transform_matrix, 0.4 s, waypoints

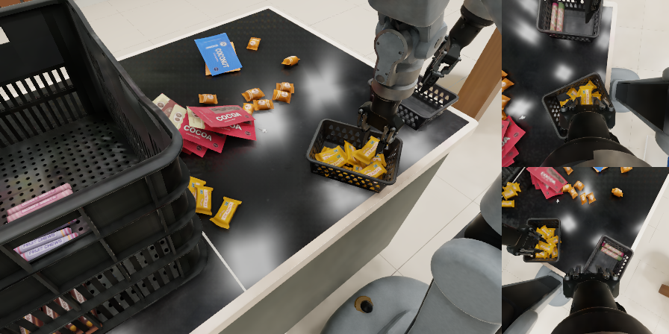R 344 -204 137, 18 11 -98, 50 -87 -1, 44. L 315 -6 62, 1 -10 -100, -99 -11 0, 35. Camera 51 535 626, 52 -39 -76, -60 -80 0
right matrix: 0.848 0.500 0.175 0.344 0.488 -0.866 0.107 -0.204 0.205 -0.005 -0.979 0.137; gripper: 0.044
left matrix: 0.110 -0.994 0.012 0.315 -0.989 -0.111 -0.098 -0.006 0.099 -0.001 -0.995 0.062; gripper: 0.035

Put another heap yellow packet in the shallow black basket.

right matrix: 0.848 0.500 0.176 0.344 0.488 -0.866 0.107 -0.204 0.205 -0.005 -0.979 0.137
left matrix: 0.115 -0.993 0.005 0.312 -0.988 -0.115 -0.103 -0.013 0.103 0.007 -0.995 0.059; gripper: 0.046
